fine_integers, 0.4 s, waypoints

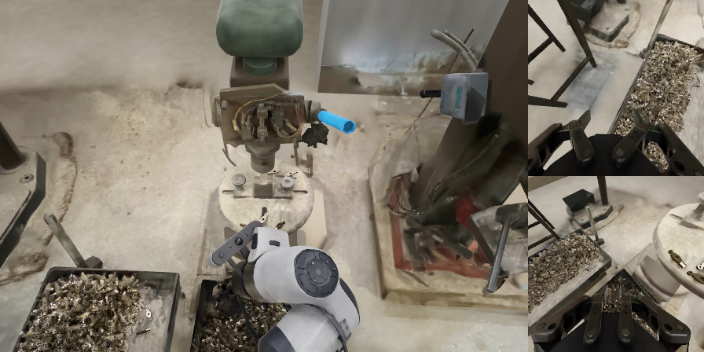R 403 -88 454, 52 25 -82, 38 -92 -5, 29. L 342 535 372, 45 -1 -89, 3 -100 2, 88. Camera 15 -9 1259, 60 -26 -76, -40 -92 0
40258,-8806,45413,-28016,-5281,-8718,2919,34222,53453,37230,30416,520,7257,8780

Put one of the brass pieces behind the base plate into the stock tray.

36173,-23682,52347,-26613,-7938,-9676,2984,34220,53450,37231,30417,519,7256,8780
